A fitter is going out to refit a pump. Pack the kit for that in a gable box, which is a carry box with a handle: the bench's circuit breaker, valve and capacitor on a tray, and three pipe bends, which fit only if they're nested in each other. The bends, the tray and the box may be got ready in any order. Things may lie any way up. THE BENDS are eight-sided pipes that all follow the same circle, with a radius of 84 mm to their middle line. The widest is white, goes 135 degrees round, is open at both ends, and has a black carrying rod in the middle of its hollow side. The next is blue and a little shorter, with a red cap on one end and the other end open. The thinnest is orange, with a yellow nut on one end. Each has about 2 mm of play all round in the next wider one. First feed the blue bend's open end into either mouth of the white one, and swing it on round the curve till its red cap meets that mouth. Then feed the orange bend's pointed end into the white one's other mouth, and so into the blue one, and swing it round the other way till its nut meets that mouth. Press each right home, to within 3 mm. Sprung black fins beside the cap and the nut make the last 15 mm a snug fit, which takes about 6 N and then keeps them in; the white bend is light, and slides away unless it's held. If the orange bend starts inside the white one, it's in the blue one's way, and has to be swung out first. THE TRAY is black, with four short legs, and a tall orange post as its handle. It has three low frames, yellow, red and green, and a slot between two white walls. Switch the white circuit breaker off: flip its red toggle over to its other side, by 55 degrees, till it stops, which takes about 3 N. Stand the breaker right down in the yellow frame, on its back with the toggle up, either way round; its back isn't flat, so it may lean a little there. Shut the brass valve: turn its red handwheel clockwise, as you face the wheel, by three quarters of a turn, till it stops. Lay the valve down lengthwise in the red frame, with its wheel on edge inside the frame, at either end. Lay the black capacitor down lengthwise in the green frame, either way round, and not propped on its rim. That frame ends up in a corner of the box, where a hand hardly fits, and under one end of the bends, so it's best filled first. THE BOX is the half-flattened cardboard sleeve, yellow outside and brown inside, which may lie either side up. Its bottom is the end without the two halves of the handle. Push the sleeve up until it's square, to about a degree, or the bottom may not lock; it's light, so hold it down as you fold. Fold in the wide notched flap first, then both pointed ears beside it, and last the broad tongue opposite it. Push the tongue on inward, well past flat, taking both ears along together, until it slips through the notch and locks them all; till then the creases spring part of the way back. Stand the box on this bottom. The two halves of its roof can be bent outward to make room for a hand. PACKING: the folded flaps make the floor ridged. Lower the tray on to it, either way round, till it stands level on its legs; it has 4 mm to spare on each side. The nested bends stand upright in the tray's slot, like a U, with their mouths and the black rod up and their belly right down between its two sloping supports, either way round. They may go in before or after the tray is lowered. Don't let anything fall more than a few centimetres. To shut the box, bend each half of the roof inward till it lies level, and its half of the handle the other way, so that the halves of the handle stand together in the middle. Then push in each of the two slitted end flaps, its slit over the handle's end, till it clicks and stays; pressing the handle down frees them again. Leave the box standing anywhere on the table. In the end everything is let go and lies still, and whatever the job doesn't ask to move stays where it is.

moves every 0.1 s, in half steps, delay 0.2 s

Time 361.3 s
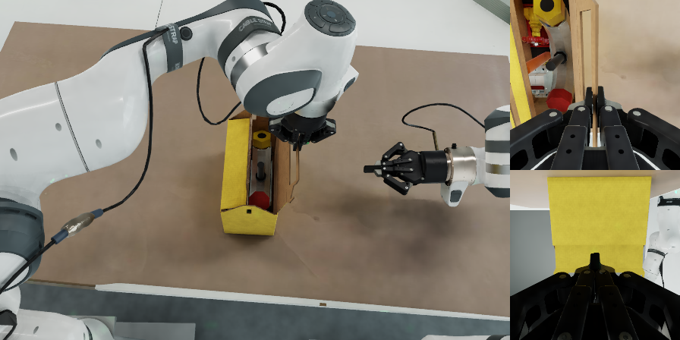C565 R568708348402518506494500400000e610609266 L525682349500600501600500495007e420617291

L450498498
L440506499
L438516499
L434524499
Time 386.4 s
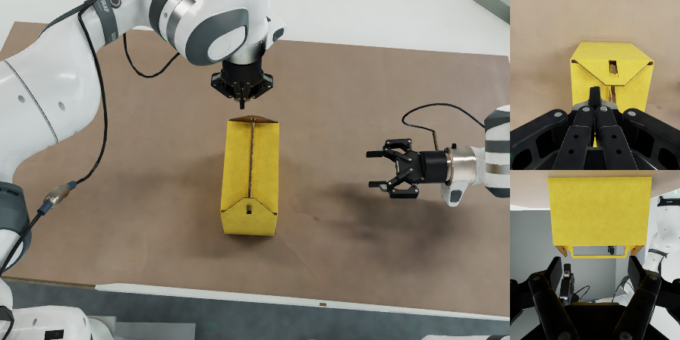C565 R568708348402518506494500400081e610609266 L495682376500600497600500497000e412615292

L429458493506506502540
L427456490506506502540
L419452486506506500540
L433458495508504501540
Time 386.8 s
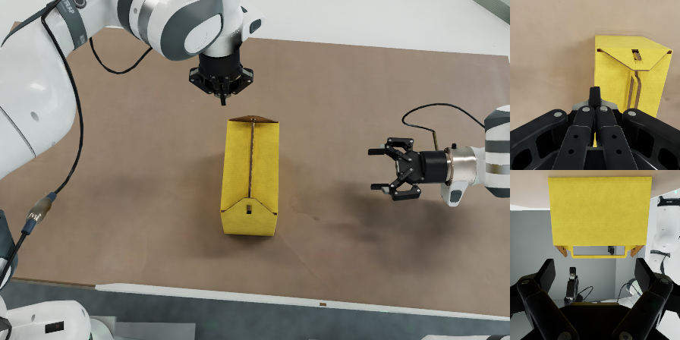C565 R568708348402518506494500400087e610609266 L485676373500600496600499498006e410611282

L427454494508504501540
L425452490508506501540
L421450490508506499539
L419448490508506499527
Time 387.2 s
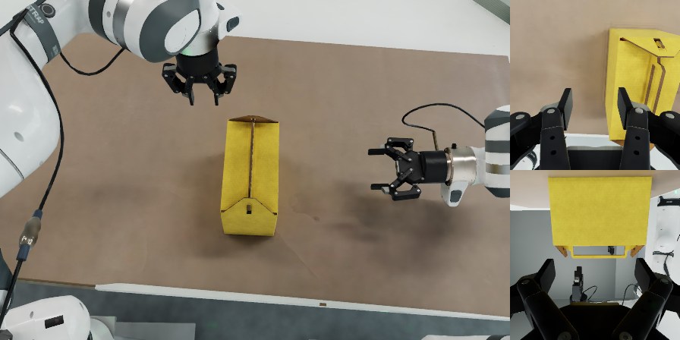C565 R568708348402518506494500400087e610609266 L476672370500600496600500498054e411608271

L427450492508506501515
L437454491508506501500
L458462495508506499500
L466466499506506500500
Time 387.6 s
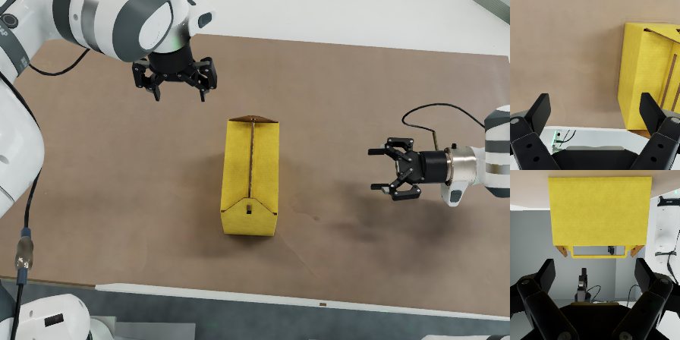C565 R568708348402518506494500400087e610609266 L465667367500600496600500498087e413607262

L470470500506506500500
L472472502506508500500
L474472504506508498500
L476472504506508498500
